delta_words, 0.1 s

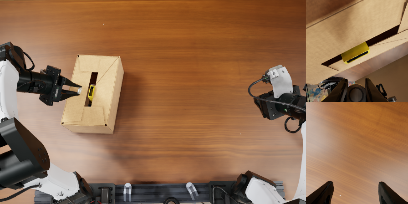R 334 730 244, -19 87 46, 93 1 37, 49. L -227 726 268, 69 72 11, 28 -40 87, 21. Camera 908, 0 95 30, 100 0 0

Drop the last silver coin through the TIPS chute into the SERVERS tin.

R right 0 tipaway 0 open 1 L right 18 down 2 away 17 tipnear 6 ccw 7 tipright 4 close 12
